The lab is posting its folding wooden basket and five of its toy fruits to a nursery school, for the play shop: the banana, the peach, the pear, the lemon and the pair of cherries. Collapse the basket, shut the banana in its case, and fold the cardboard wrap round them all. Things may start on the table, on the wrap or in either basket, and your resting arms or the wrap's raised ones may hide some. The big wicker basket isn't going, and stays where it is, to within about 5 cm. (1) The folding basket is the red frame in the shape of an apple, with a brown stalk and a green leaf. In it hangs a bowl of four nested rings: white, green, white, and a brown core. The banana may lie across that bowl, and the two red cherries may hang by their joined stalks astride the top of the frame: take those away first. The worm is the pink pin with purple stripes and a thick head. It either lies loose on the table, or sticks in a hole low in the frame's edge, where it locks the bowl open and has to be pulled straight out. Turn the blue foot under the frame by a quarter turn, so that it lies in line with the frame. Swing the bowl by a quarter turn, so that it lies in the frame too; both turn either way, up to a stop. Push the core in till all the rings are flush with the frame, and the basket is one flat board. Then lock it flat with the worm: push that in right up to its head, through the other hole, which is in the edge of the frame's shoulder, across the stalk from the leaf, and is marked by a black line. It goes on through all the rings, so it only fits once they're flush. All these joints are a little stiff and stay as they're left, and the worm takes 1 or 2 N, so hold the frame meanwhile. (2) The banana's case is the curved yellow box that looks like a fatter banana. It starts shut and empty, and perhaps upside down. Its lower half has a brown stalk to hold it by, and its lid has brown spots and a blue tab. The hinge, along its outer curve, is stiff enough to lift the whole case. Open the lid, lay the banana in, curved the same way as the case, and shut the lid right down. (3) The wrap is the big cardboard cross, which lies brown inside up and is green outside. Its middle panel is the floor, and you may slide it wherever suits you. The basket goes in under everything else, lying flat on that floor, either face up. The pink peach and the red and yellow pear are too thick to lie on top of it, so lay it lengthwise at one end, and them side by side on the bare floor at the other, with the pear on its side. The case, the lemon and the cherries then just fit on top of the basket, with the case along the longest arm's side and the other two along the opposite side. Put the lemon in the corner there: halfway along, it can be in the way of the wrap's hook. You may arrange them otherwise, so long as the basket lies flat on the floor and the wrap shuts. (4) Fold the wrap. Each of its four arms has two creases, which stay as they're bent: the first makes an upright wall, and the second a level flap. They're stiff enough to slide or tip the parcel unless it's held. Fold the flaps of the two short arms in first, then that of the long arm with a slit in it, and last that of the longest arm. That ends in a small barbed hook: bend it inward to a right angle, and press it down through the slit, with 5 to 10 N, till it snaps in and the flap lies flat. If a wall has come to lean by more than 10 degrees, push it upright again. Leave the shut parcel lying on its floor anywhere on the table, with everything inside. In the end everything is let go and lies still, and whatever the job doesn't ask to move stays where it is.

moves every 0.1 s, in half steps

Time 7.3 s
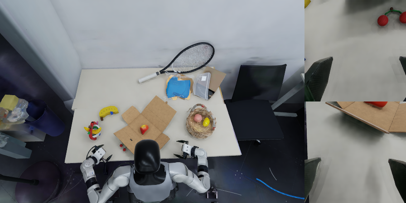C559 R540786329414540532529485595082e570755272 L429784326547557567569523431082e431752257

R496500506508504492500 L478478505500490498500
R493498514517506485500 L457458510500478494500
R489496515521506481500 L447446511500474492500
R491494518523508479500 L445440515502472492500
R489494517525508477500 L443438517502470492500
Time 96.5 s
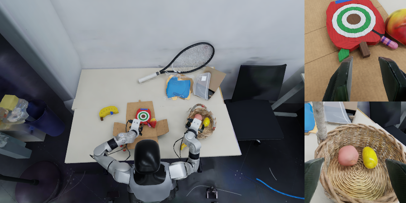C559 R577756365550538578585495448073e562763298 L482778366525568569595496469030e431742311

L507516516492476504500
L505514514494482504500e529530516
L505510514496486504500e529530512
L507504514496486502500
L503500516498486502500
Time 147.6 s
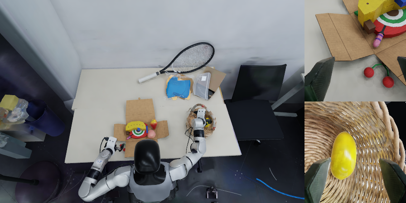C559 R599776374564567537577445468058e568740316 L447776338531562572591501459077e422736262

L492520469496542504500
L493512482498528504500
L495512480498526504500
L499512478496526502500
L497514478496526502500
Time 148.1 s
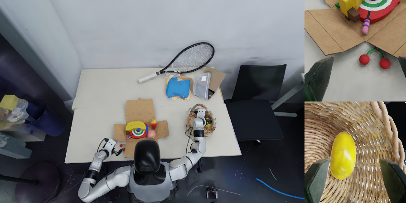C559 R600776374564567537577445468058e568739316 L447779333546564561579501438079e423734261

L497510486496516502500
L497508488496512500500
L499508486496514500500
L497510484496516500500
L497510484498518502500
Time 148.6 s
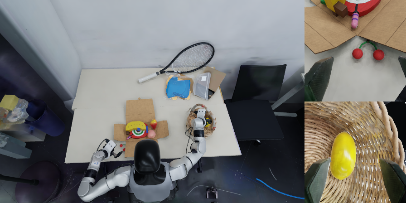C559 R600776374564567537577445468058e568739316 L447781330553566552570500428079e422734262

L497508486498516502500
L496504492498510500500
L496500498
hold
hold
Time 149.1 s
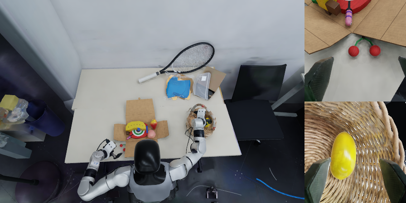C559 R600776374564567537577445468058e568739316 L447782328556567548565500424079e422734263

hold
hold
hold
hold
hold
hold
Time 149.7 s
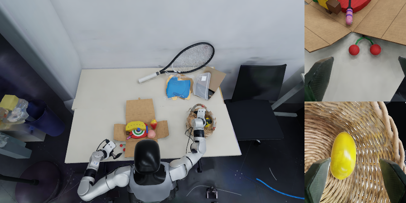C559 R599776374564567537577445468058e568740316 L447782328556567548565500424079e422734264

R506524502500504502500 L510516509
R512546505500508504500 L519534517
R518552507500508502500 L527550520500498500500
R518544509 L527558514
R518534509 L522552507
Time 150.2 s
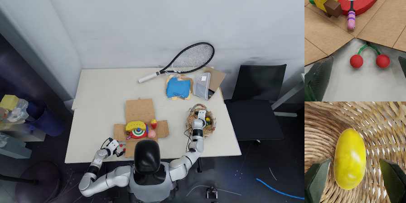C559 R602784375563569535577447465058e566741318 L451788333556565550566501425079e421737268

R514530509 L518542503
R508516506 L510528497
R504508502 L504516494
R498510498496498500469 L502510494498500500461
R496510498496498500469 L502506498498500500461
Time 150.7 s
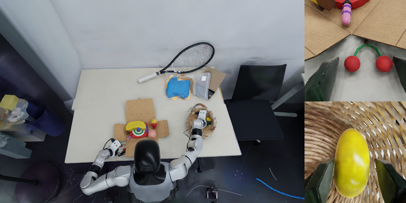C559 R604786376564568536577447464043e564741320 L453792333556566549566500425061e421740270

R498506498496500498480 L502504498500500500475
R498506500498500498487 L502502498500502500484
R498506498498500500488 L502502498500500500484
R498504498498498500488 L502502498500500500484
R496504500
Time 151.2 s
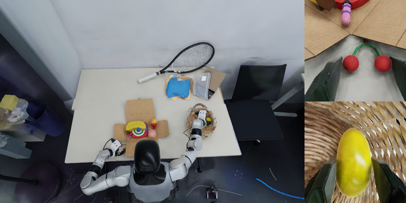C559 R604786376565568535576446464039e564741320 L453792333556566550566500425057e421740270

R498504498
R498504498
R498504498
R490482493 L487484487
R481462489 L475468477
R472442492506492500490 L473450486508500494490
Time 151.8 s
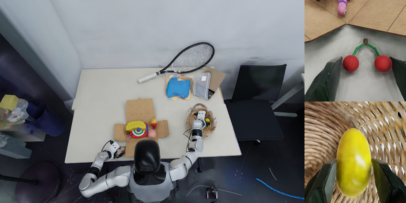C559 R601785374564569534577445467039e566741318 L450791329556568548566498425057e421738267

R472424504514484499490 L480434507525500487490
R467414510520474497490 L493434526537498480490
R463408514522468497490 L498448528539496476490
R473430512518478499490 L503466524527498484490
R469430512520476499490 L509474521523500485490
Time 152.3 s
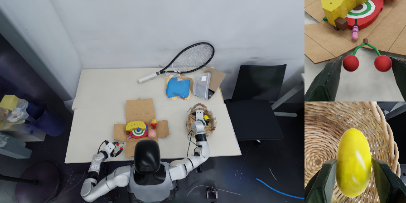C559 R595771374557565551581446477039e573740310 L449781333563548561568504427057e424741262

R465424508522474499490 L515472523523498483490
R469428508520476497490 L515472521523498483490
R455436509518474501490 L530474528517496487490
R448444505518472501490 L546472541515496489490
R450446501516474501490 L552472541515496489490
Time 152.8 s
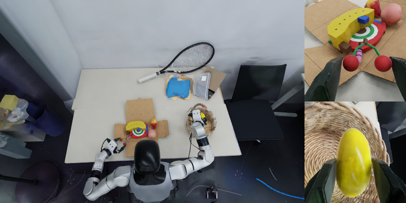C559 R586762373545560566584447490039e576737304 L456776340565532569570508429057e425746264

R438450502518472501490 L552484535502496494490e501522522
R430454502516470503490 L552494531492494502490
R434460498514472503490e509484482 L549498527490496505490
R432464498514472501490e509484484 L543504519486498507490
R426470498514470503490 L539506518484496507490
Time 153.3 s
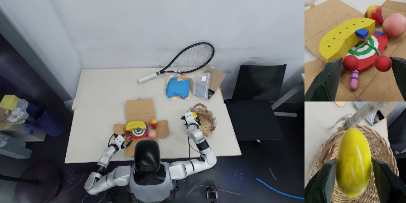C559 R571758372527557578586449507039e578735301 L466775346562537569573507432057e424749271

R430474498514472503490 L533506514484498507490
R432480498512472501490 L531510510481498509490
R428484498512470499490 L529510510479498511490
R434490498510472499490 L528510508481498509490
R434500496508472498490 L524512505481498509490
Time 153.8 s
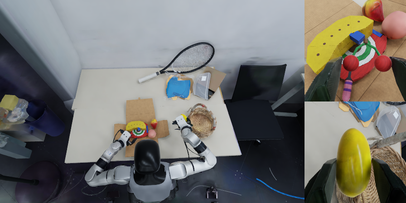C559 R555758369507554584582449526039e578736300 L472776350557550565573504432057e423749281

R432506496506470496490 L524514505481498511490
R436506498506472496490 L522510505481498509490
R434506498506472496490 L522516501479498511490
R432512496506470496490 L522516503479498513490
R436510496506472496490 L520512505481498511490
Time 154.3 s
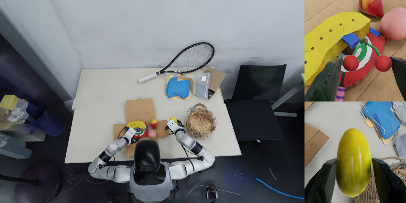C559 R539763367489555583572448545039e577739303 L478778352552562559574502433057e425750291

R436512496506472494490 L508512500486498507490
R434510498506472496490 L500508498492498504490
R438512498506474496490
R462504502506484498490 L502494504
R470500502506486498490 L502492506
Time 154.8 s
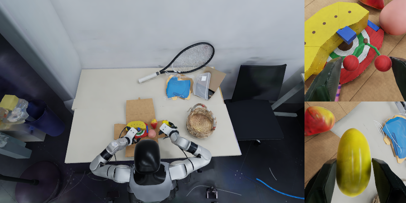C559 R527768364475556579561446558039e574741306 L478780351549567555574501433057e426751295

R470498504506488498490 L502492506
R468496504508488500490 L502492506
R472496504506490500490 L502494504
R480494505506492500490 L500496502
R480490507508492500490
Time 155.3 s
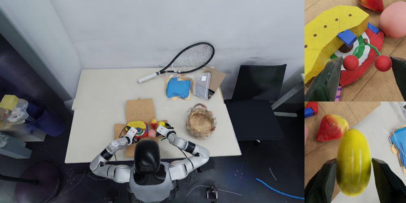C559 R521771363468556576555445563039e573743308 L478780351550567556574501433057e426750295

R484490507508494500490
R484490507508494502490
R484490507506494502490
R487488509506496502490
R493486510506500502490
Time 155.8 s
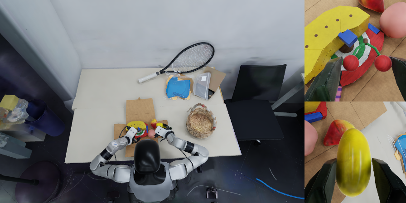C559 R518772363464556574551445566039e572743309 L478779351550566556575501433057e426750295

R499486512508502502490
R501484512508502502490
R501484512508502502490e502490504
R501484510506502502490
R502490508
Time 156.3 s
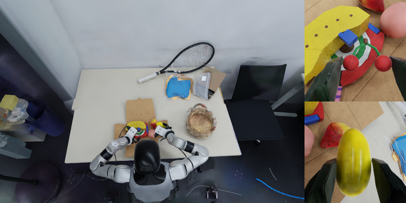C559 R517770363464555576551444565039e572742310 L478779351550566556575501433057e426750295

R500494504
R502494504
R500496502
R500496502
hold
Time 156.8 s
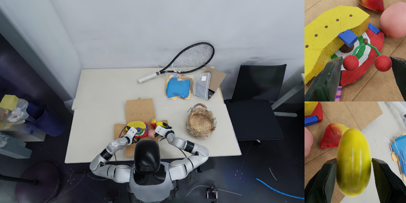C559 R517770364464554576552444564039e572742310 L478779351550566556574501433057e426751295

hold
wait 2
L510510509
L517520515
L521530517500498502490
L517532517
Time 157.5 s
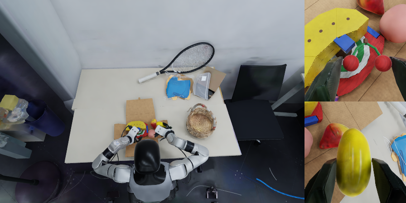C559 R517770364464554576552444564039e572742310 L481782353550566556575500433057e428753297

L513530515
L509528515
L509526511
L511522511
L508514506
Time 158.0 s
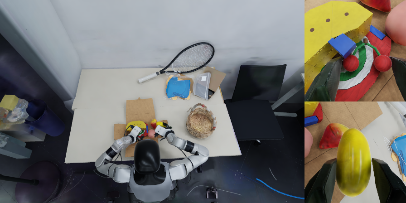C559 R517770364464554576552443564039e572742310 L483787356549566557575501434057e431756299

L504506504
L504502500500500502514
L504500500500500502510
L504502498500502502506
L504500498
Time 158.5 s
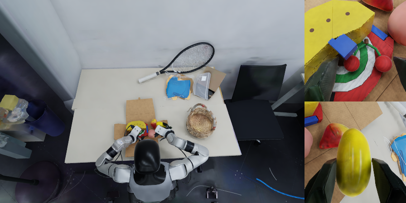C559 R517770364464554576552443564039e572742310 L483788357548567557576502435066e431756299

L504500498
hold
R482496497490486499490
R464492496482472499490
R450498491474466498490 L489476485
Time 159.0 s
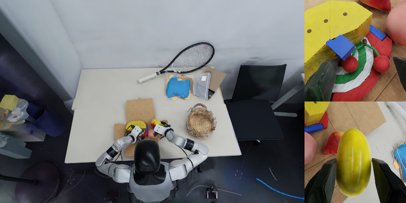C559 R513767364457557569545447572039e571739313 L483787356548567557575502434066e431756299

R449508487470466496490 L478452473
R465510490478476497490 L480454473
R461512490476476495490 L473450488507496490500
R449512487472470496490 L460444504515492487500
R460508492480478497490 L467454508515494489500
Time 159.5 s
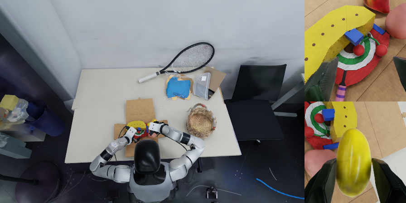C559 R503767362444568547526460588039e565735321 L476778353548564560577503436066e425751293

R463516490478480495490 L469456524523494483500
R447514487474476495490 L454460539527492480500
R452508491478480495490 L450468539525490487500
R458516492476484493490 L444464541527490488488
R453518489474482495490 L434468536527492488488
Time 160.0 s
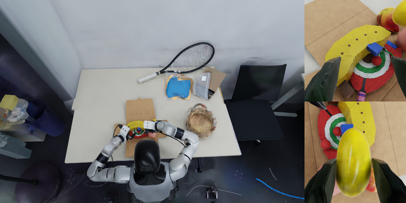C559 R492769359441576526510475596039e557733327 L468772358553547571580502440058e424750286

R451516489476482495490 L430472534525490487493
R453518489476484495490 L426476528523494489479
R445518485472484492490 L419482521519496491479
R449516487476486495490 L425488518514496495489
R457518489476490495490 L423498508510498497479
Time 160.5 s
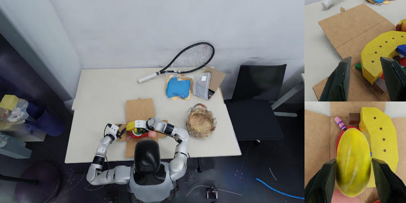C559 R480772356441581503497494600039e543732332 L454769363554533577581503442030e424751282

R455520487474490495490 L420508497504502498480
R459514488478490495490 L428512496502500500489
R467514490478494495490 L433522488498504504484
R467514486478494497490 L435534478494508508485
R467514486480496497490 L437538478491506510500
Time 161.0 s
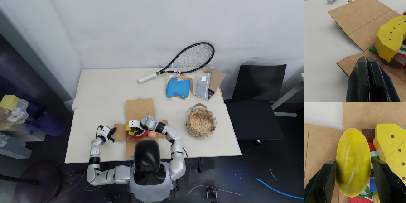C559 R470776352443581485491512599039e531733333 L440774361557535574579503438000e424751282

R480524493486498497490 L446548471485508511500
R490534497492498498490 L452558465481512513500
R490540495494498498490 L452562461479512513500
R496544496 L468542472487506509500
R498542498 L483522483494502504500
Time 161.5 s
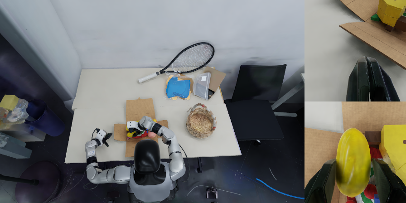C559 R468783352444580480491518598039e526735332 L432784355559546566574502432000e424751284

R502526498 L492506494
R500512496 L492504496
R500506494500496498514 L494502498
R500504496500496498512 L494502498
R500504496500498498508 L494500498
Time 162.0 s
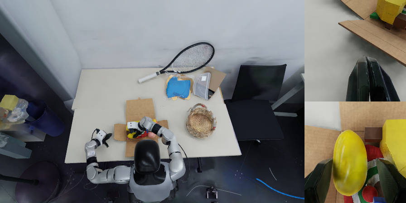C559 R468785352444580480491518598049e525737332 L432785354560546565573502432000e424751284

R500504494 L496500498
R498504494
R498502496
hold
hold
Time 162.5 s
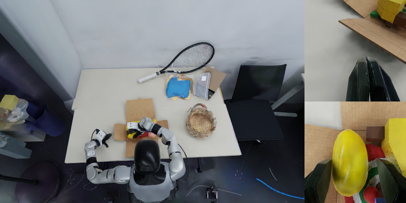C559 R468785352445581480490518598050e525736332 L431785354559547565574501432000e424751284

R504470500
R508440502
R504436498
R512434503502500508500
R524432507503504514500
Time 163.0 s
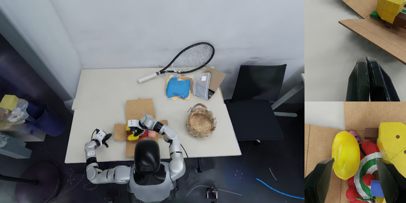C559 R472776353445581481491517598050e530732333 L432785354560547565573501432000e424751284

R543438515508508527500
R551452515512510537500
R532470506510504529500
R528468506512504529500
R543468513514510531500
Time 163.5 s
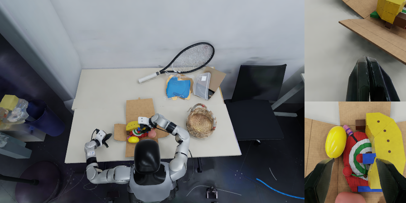C559 R484770357430571491498510599050e547734331 L431785354559547565574501432000e424751284

R549472513512512529500
R547470511512510529489
R555474511512510529489e559526457
R567478514512514529494e561526449
R569478514514514527486
